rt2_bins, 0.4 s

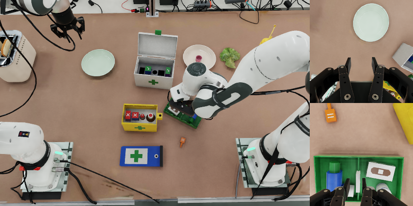R 225 -161 59, -2 0 -100, 51 86 -1, 27. L 468 356 329, 0 0 -100, 33 -94 0, 49. Camera -231 7 1070, 44 -1 -90, -3 -100 0

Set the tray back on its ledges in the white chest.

0 127 128 117 128 128 129 177 128 128 128 128 128 128 112
